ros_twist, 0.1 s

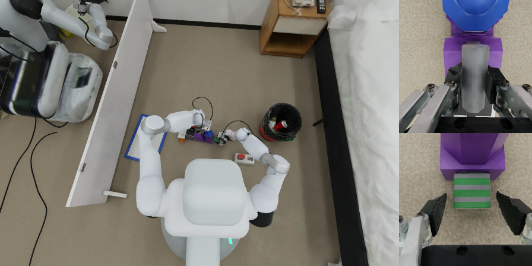R 479 -101 30, 12 54 -83, 98 -20 1, 65. L 507 40 123, 1 -8 -100, -98 18 -3, 24. Camera 29 30 1491, 32 1 -95, 5 -100 0

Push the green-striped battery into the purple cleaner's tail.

right_twist: {linear: {x: -0.012, y: -0.066, z: 0.096}, angular: {x: 0.00, y: 0.00, z: 0.00}}
right_gripper: {position: 0.066}
left_twist: {linear: {x: 0.000, y: -0.001, z: 0.006}, angular: {x: 0.00, y: 0.00, z: 0.00}}
left_gripper: {position: 0.000}
